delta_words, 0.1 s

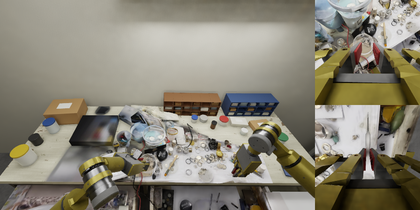R 395 763 346, -1 100 1, -2 1 -100, 8. L -64 669 359, 31 82 48, 84 0 -55, 26. Base. Camera 808, 0 66 75, 100 0 0

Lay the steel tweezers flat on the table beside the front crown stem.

R right 10 down 16 near 1 tipaway 0 close 3 L right 0 tipaway 0 open 1 B500500500
